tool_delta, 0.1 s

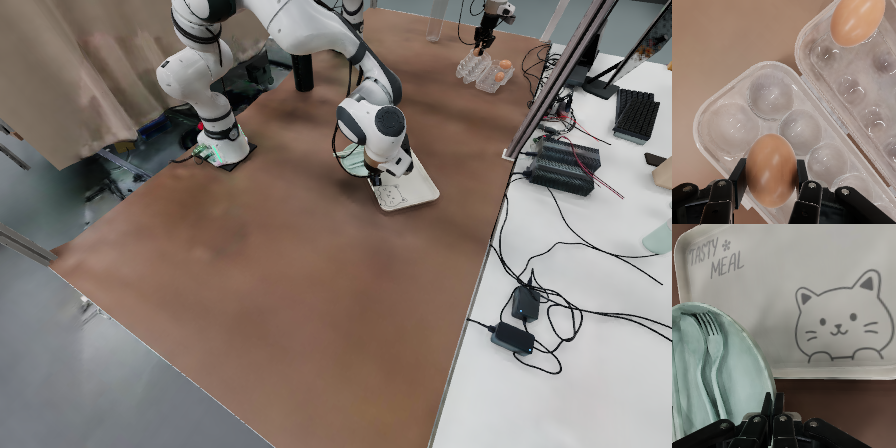R 109 693 693, -1 90 43, 14 43 -89, 4. L 732 698 1588, 0 100 0, 25 0 -97, 42. Camera 778, -1 82 58, 100 2 0

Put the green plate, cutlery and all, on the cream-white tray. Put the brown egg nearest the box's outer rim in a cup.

R543501508501491498496 L500500500500500500460
